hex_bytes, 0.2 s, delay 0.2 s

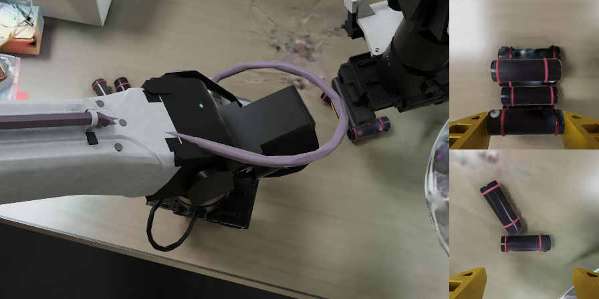R 209 637 336, 0 100 5, 95 -2 31, 66. L 6 654 234, 4 97 23, 98 1 -22, 51. Camera 703, 4 92 40, 100 -4 0

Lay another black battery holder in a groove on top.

7FA7FC8017F880680B4D27FA8047FC80080080093F
